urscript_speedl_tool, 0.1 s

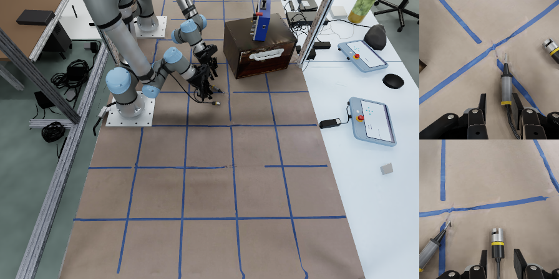R 1 930 801, 57 82 -9, -14 -1 -99, 33. L 22 931 941, 45 82 -35, -62 0 -79, 32. Camera 1006, 0 87 49, 100 0 0

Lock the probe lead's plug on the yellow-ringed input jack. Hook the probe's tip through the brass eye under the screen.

speedl(in_tool([-0.011, 0.000, 0.033, 0.00, 0.00, 0.00]), a=5) # right
rq_move(165) # right
speedl(in_tool([-0.004, 0.014, 0.035, 0.00, 0.00, 0.00]), a=5) # left
rq_move(165) # left
